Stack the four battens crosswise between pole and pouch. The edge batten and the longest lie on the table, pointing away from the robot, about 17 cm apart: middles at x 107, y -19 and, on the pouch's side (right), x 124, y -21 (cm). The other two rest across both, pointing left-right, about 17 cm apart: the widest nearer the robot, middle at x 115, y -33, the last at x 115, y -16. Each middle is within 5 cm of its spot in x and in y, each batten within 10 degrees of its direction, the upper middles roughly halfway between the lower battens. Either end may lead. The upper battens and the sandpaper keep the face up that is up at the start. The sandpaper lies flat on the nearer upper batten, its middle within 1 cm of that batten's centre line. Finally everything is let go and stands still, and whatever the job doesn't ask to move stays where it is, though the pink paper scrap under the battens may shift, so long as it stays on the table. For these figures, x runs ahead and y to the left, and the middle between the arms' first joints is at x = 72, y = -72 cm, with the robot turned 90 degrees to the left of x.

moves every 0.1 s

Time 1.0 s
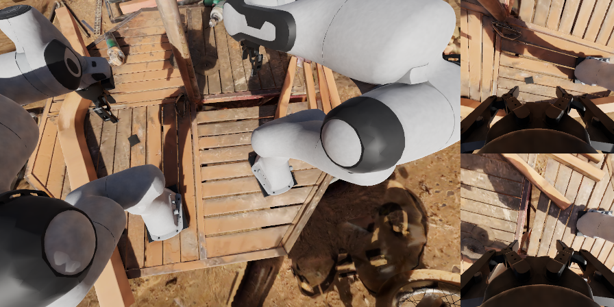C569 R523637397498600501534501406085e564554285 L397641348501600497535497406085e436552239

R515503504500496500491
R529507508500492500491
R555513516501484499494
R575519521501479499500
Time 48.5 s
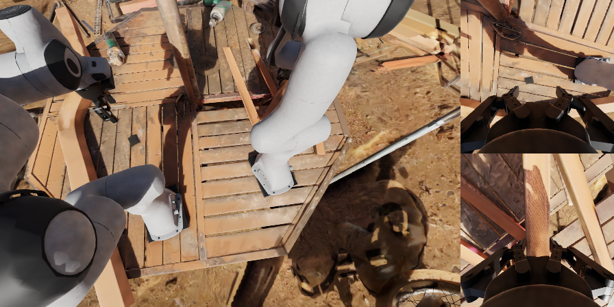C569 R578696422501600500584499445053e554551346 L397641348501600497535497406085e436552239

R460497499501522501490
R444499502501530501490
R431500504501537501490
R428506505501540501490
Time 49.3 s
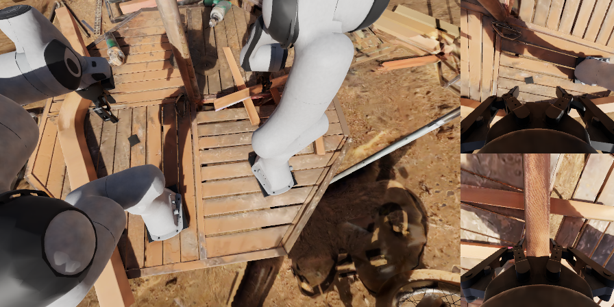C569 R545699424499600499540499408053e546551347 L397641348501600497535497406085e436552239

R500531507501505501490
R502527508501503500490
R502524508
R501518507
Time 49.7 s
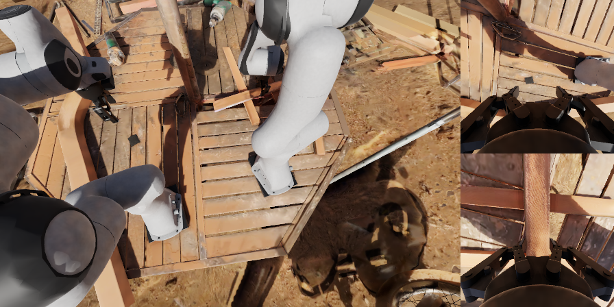C569 R546705424500600497537498407053e543553352 L397641348501600497535497406085e436552239

R501513506
R501510505
R501508505503499501490
R501507506503499502490
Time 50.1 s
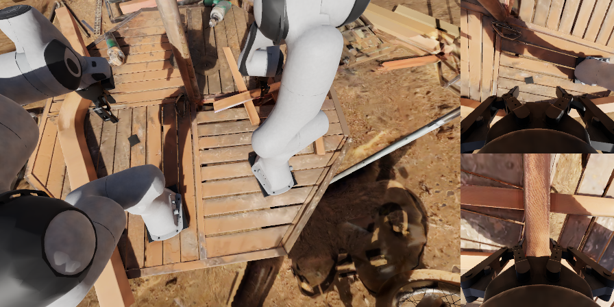C569 R546706424500600498536498407053e543554354 L397641348501600497535497406085e436552239

R500507505502499502490
R501507504
R501507503
R501506503
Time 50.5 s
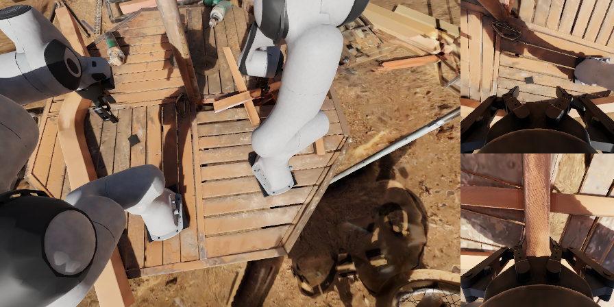C569 R546706425498600499537500407053e543555355 L397641348501600497535497406085e436552239

R500504502
R500504501
R500504501
R500504501
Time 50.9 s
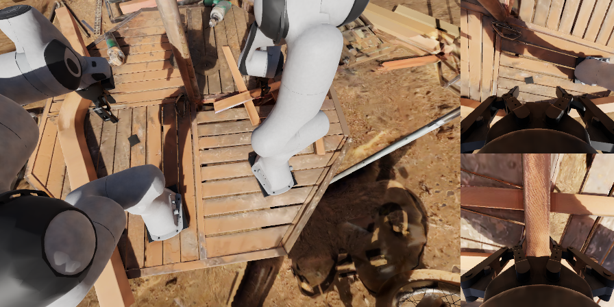C569 R546707425498600499537500407053e543555355 L397641348501600497535497406085e436552239

R500504501500500499527
R500504501500500499527
R500504501500500499527
R500503500500500499520
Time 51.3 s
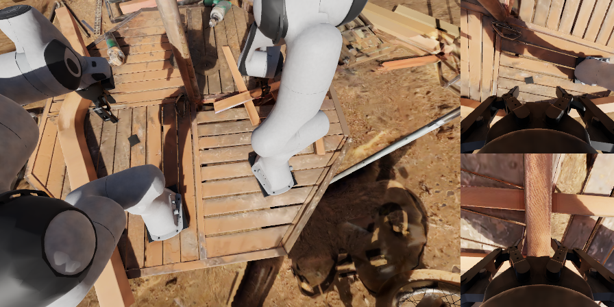C569 R546707425499600500537500407073e543555355 L397641348501600497535497406085e436552239

R500485498500500500511
R499467497
R509441495500498500488
R518419490499497500488
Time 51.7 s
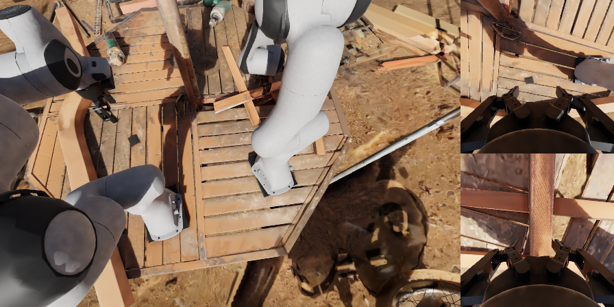C569 R547702427500600500540500408072e545553352 L397641348501600497535497406085e436552239

R545425486499484501491
R567439482499472501500
R586464479499463501500
R595484477499459500500
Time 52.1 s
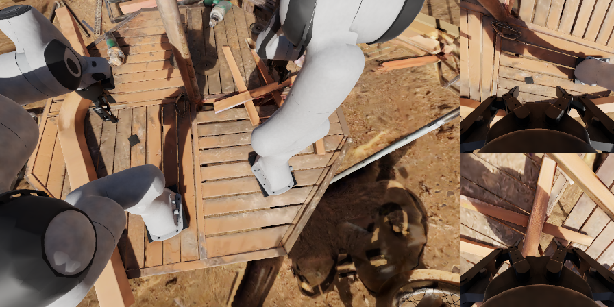C569 R563686428499600502558502419068e553548338 L397641348501600497535497406085e436552239

R596496477498457499500
R593500479498457499500
R591501485498457499500
R591502490498457499500
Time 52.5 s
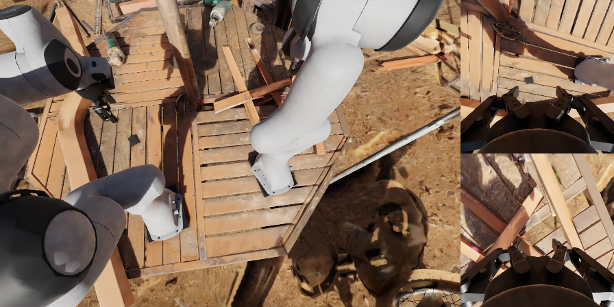C569 R596685423500600503590501456068e559549339 L397641348501600497535497406085e436552239

R581503493497462499500
R572504494497466500500
R553504495496474500500
R538504496497480501500
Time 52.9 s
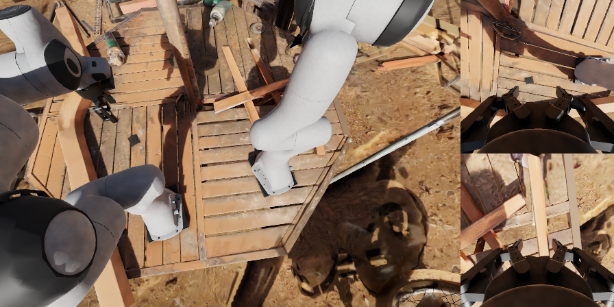C569 R619686421502600503599498487068e561551346 L397641348501600497535497406085e436552239

R520502497497488502500
R507501497497493502500
R499499497498497503500
R496498496498499503500
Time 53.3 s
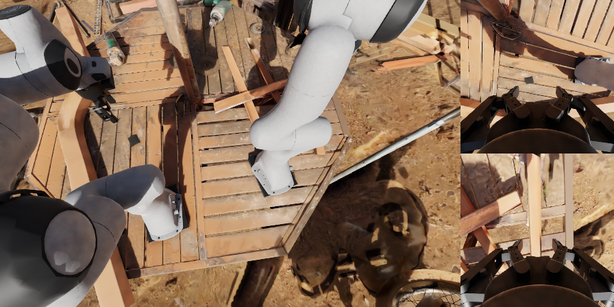C569 R623687422503600502600497495068e562553350 L397641348501600497535497406085e436552239

R495498495498499503500
R496498494498500503500
R497497495
R498497496
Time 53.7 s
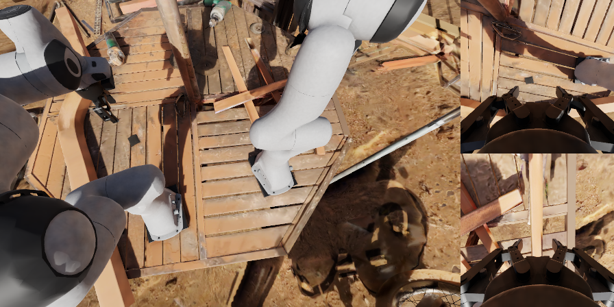C569 R623687421501600500600499495068e562553350 L397641348501600497535497406085e436552239

R499497498
R499497499
R499498499
R498498499
R498498499
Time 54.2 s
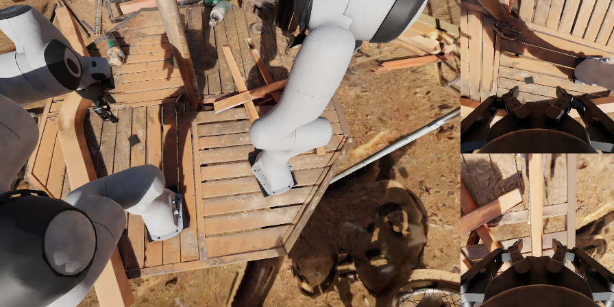C569 R623686421500600500600500495068e562553349 L397641348501600497535497406085e436552239

R498498499
R499499499
R499500498
R499501498
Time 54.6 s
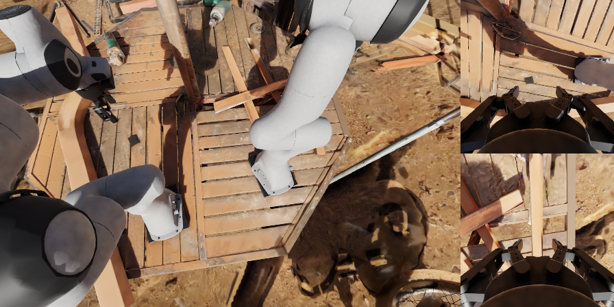C569 R622686421500600501600500495068e562552349 L397641348501600497535497406085e436552239

R499501498
R499501498
hold
hold
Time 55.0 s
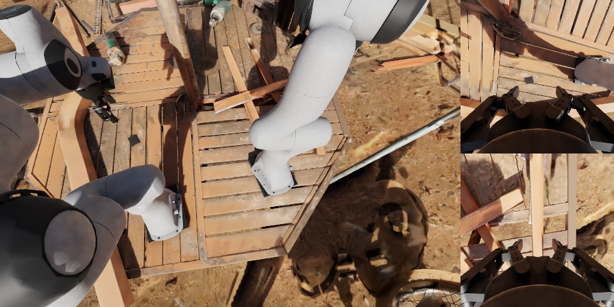C569 R622686420500600500600500495068e562552349 L397641348501600497535497406085e436552239

hold
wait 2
R502513491
R502525482
R503544472501499499500
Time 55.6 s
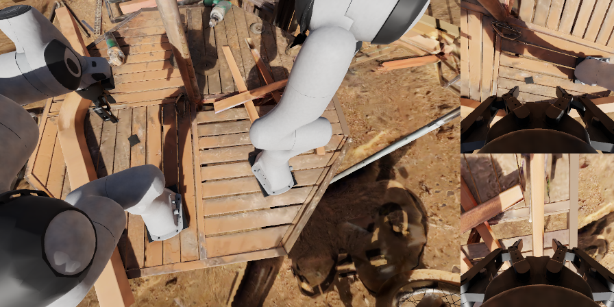C569 R622689417499600501600501495068e562553349 L397641348501600497535497406085e436552239

R504559467
R505563473
R505562482498499498500
R505550493498499498500
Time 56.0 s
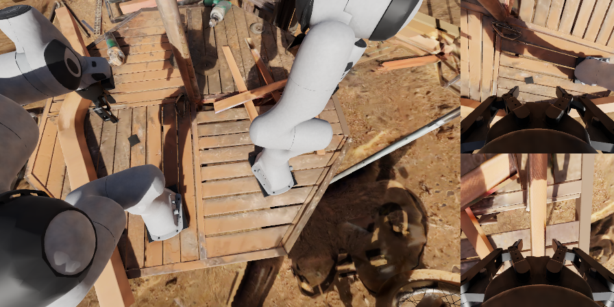C569 R621703408498600502600502496068e565556355 L397641348501600497535497406085e436552239

R505540502
R506531506
R507526508
R506520506
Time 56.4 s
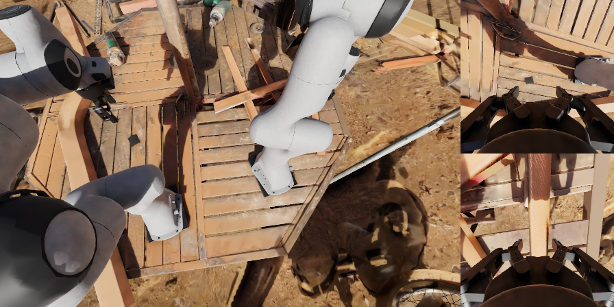C569 R621711407499600501600501496068e566559361 L397641348501600497535497406085e436552239

R504515504
R503512503500500498460
R503510504500500498460
R503509504500500498460
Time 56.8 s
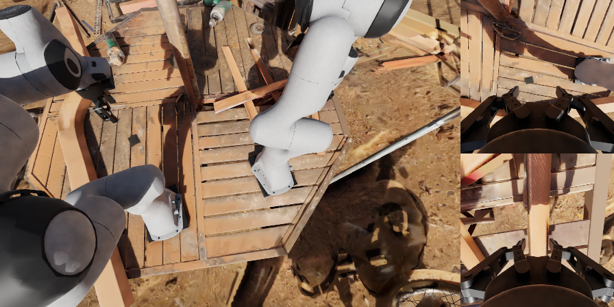C569 R621712407499600501600501496050e567560362 L397641348501600497535497406085e436552239

R503509504500500499460
R502510503499500499460
R502510503499500499460
R502502503499500499460
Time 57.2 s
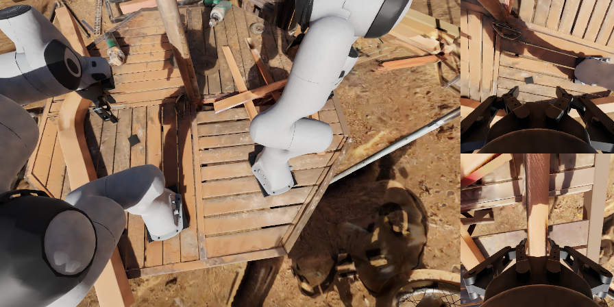C569 R621712407500600501600500496044e567560362 L397641348501600497535497406085e436552239

R502495503499500499460
R502485503
R501475503
R501470503
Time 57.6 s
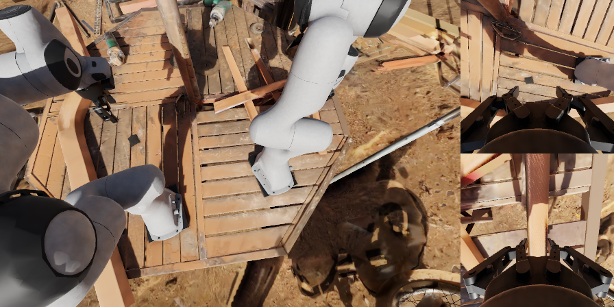C569 R622710407501600500600499497044e566560361 L397641348501600497535497406085e436552239

R498468503
R496473502
R495479500
R495485498
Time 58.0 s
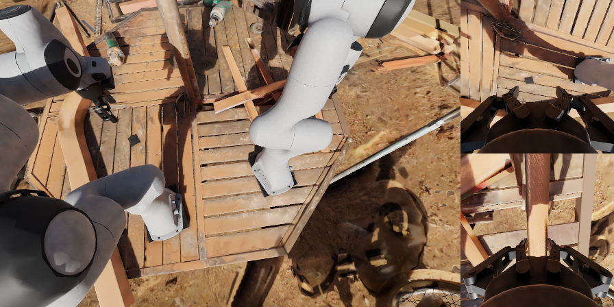C569 R623706408501600501600499497044e565557358 L397641348501600497535497406085e436552239

R495489497
R495490498
R496490498
R496490500
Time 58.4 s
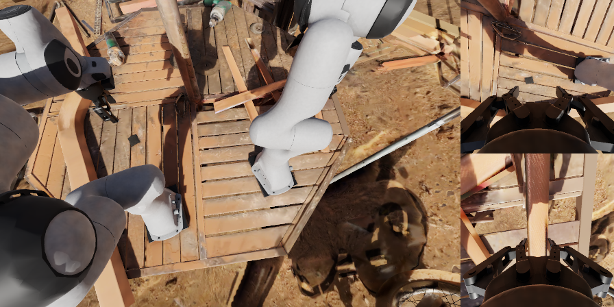C569 R622705408501600500600499497044e565557357 L397641348501600497535497406085e436552239

R497492500
R498495500
hold
hold
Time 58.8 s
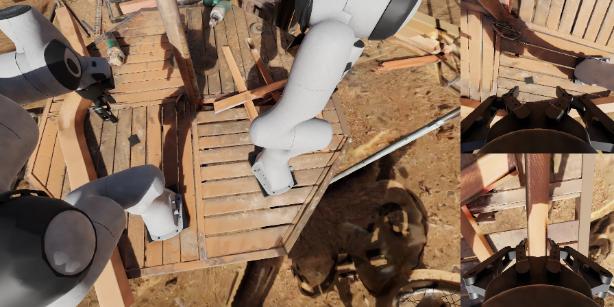C569 R621702408500600501600500496044e564555355 L397641348501600497535497406085e436552239

R501502500
R502502500
R502502501
R502502501
R502502501
R502502501
R502502501
R502502501
R502502501
R502502501
R502502501
R502501501
R502501502
R502500502
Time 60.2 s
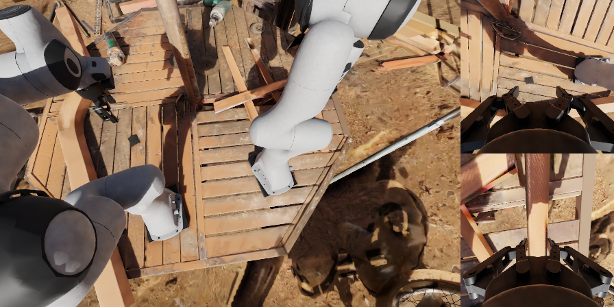C569 R622703408500600500600500496044e564556355 L397641348501600497535497406085e436552239

hold
hold
hold
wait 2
R490488506500504500490
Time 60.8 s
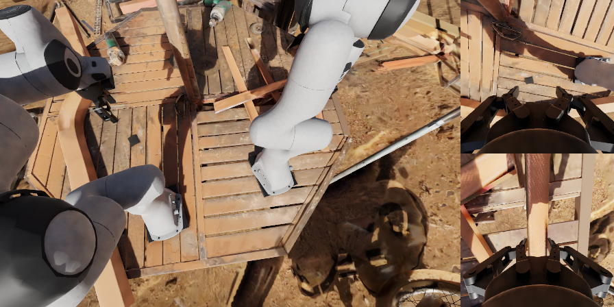C569 R622703408501600500600499496044e564555355 L397641348501600497535497406085e436552239

R481476511500508500490
R460465525500519501490
R440456536501528502490
R423463545502536503490
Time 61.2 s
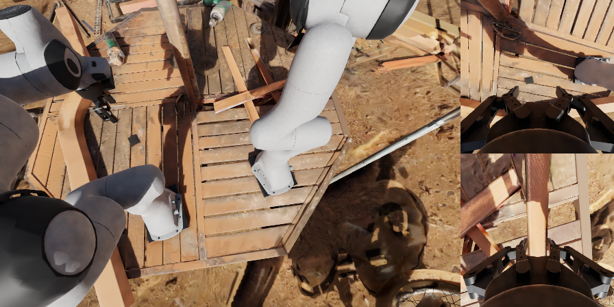C569 R613696416502600499597497477044e560553352 L397641348501600497535497406085e436552239

R415473548502541503490
R413485547501544502490
R416493546500546502490
R418497546499547501490
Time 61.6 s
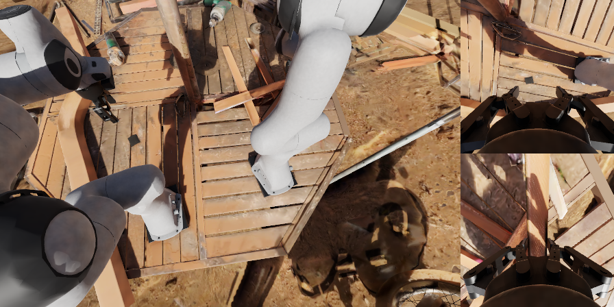C569 R586691432501600501579500438044e553552350 L397641348501600497535497406085e436552239

R421500548499548501490
R422503551499545501490
R422506553499541501490
R422510555499529501490
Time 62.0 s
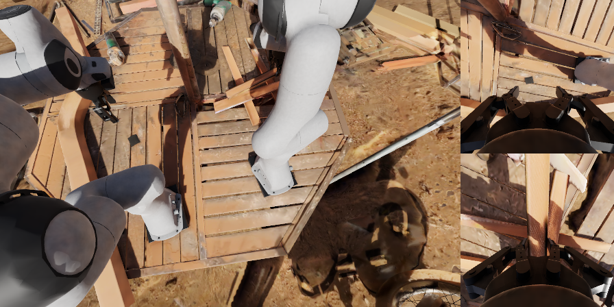C569 R562691447501600502546501411044e544555356 L397641348501600497535497406085e436552239

R422514556498518501490
R428519552498511501490
R434524549498508501490
R454531537498506502490
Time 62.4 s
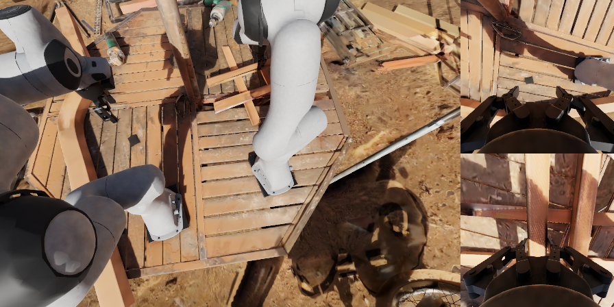C569 R540695461501600502537501407044e534563365 L397641348501600497535497406085e436552239

R470536526498504503490
R487532515498503503490
R496525509498503502490
R500518507500502502490
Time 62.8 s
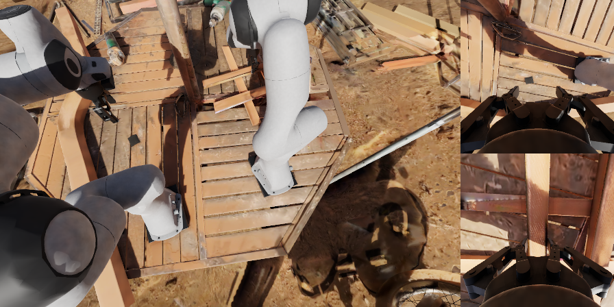C569 R535705465501600499535499406044e530570372 L397641348501600497535497406085e436552239

R498513506501502503490
R497508504501501503490
R497506502501501503490
R497506501
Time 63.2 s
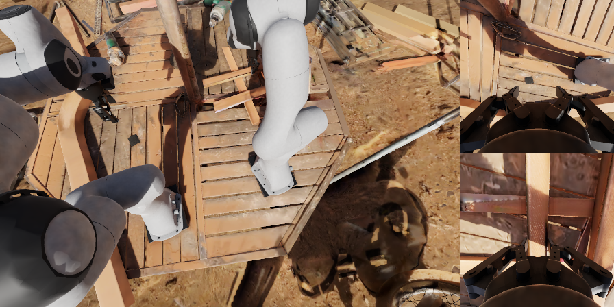C569 R535706465501600499534499406044e530571374 L397641348501600497535497406085e436552239

R497506501
R497506501
R497506501
R497506501
R497506501
R497506501
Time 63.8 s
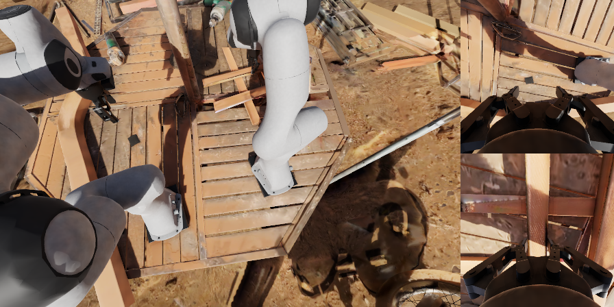C569 R535706465499600499533499406044e531571374 L397641348501600497535497406085e436552239

R497506501
R497506500
R497505500501499501530
R497505500501499501530
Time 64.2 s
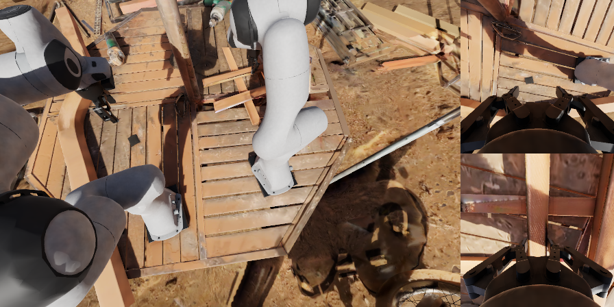C569 R535706465499600499533500406048e531571374 L397641348501600497535497406085e436552239

R497505500501499501530
R498505500500499500522
R501487498500499500513 L494514502500498500500
R502469498 L489527504500497500500
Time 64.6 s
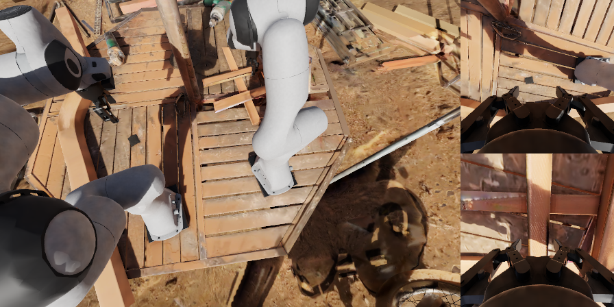C569 R534707466499600500533500406074e531571374 L396642348501600497535497406085e436552240

R512444493500500500511 L479551507501494500500
R522422485499500500511 L470571510501491500500
R543418470498500500509 L465585511500490500500
R560423456 L462591512499489500500
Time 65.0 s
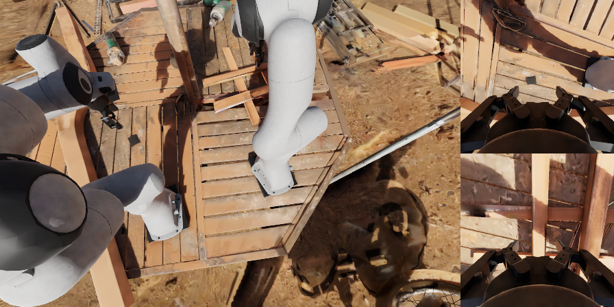C569 R541690467499600502533503406085e535564367 L389659350501600501542500409085e433548250

R572436445 L463593512499489501500
R577447439497499500500 L464594513499489501500
R577452438497499500500 L470595512498491501500
R574454440497499500500 L475595511498492501500
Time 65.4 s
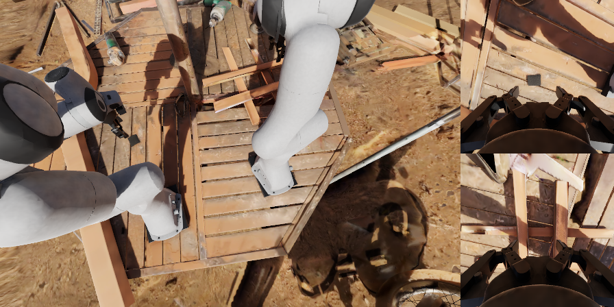C569 R566675456500600502532502405085e546554353 L381684352501600501550501413085e422545274

R571454441497499501500 L482587510498495501500
R570454443498498501500 L486577510498497500500
R569454444 L489560510
R569455445 L491545511
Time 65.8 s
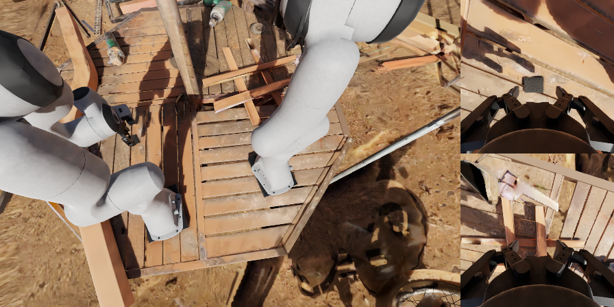C569 R586664446500600502533502406085e555549342 L378703352500600499552499415085e411549295

R560460449 L492533510
R553466454 L494525509
R537475462497499501500 L495516507
R526481469497499501500 L496511506
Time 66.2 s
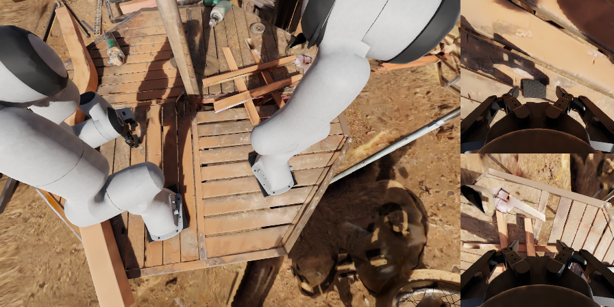C569 R606653434499600503533503406085e561547331 L378711352501600498553498415085e407553304

R513489478496499500500 L496507506
R506493483496499499500 L496505506
R502496486496499499500 L496504506
R501497487496499499500 L496504506
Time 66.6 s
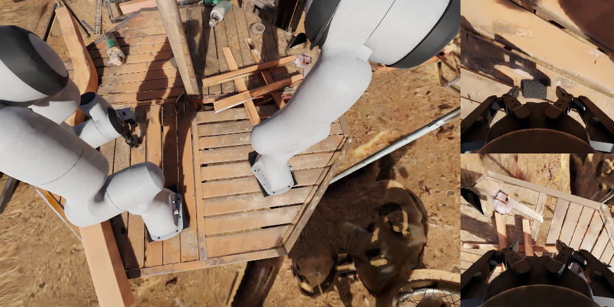C569 R608651433498600503533503406085e562547329 L378712353500600499553499415085e406553305

R501497487497499499500 L497504505
R501497487497499499500 L498504503
R500496490 L499503502
R499497492
